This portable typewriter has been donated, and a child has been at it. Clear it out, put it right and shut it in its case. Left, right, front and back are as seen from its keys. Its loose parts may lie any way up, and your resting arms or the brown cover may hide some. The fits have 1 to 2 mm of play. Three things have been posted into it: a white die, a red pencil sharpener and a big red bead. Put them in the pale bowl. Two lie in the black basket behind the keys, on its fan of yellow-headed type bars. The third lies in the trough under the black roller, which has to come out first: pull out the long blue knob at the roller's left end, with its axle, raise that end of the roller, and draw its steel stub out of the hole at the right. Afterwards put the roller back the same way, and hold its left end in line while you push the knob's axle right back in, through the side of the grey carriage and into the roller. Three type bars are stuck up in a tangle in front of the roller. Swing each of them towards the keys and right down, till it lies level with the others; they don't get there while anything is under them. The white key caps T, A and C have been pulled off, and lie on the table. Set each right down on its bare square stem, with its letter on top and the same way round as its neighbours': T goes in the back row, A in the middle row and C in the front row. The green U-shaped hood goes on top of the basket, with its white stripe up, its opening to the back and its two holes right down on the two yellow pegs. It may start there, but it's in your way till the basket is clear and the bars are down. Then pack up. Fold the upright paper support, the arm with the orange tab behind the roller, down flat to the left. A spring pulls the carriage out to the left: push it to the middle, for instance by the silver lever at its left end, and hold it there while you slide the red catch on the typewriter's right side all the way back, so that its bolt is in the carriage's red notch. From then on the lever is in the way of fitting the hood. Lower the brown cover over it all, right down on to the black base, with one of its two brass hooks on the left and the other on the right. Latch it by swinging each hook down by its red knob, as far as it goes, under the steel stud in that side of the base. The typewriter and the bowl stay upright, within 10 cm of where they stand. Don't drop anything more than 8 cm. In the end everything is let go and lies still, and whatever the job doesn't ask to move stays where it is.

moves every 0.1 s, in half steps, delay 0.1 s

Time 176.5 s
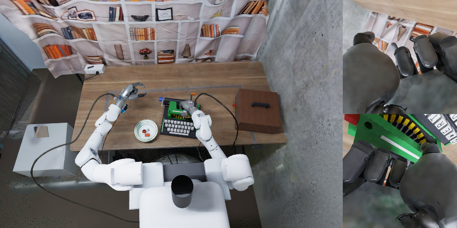C561 R510797419475597503484500401029e576776310 L448781450584550523474500597040e395745321

hold
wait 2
R498504498500500498490
R498508498
R498512498500498498504
R500516500
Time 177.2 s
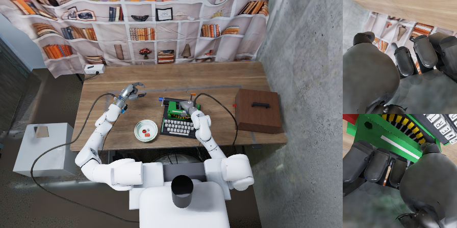C561 R509797419476597504484500401029e576776310 L448781450584550523474500597040e395745321

R500518498
R500520498
R500520498
R500520496
R500520496
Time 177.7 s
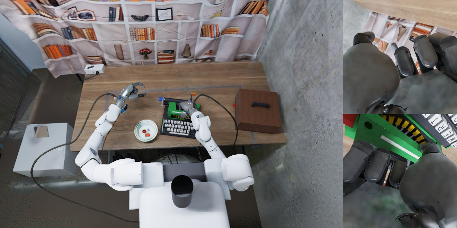C561 R509801420476597504485501401029e577776309 L448781450584550523474500597040e395745321

R500520496
R500516498
R500516498
R500516498
R500514498
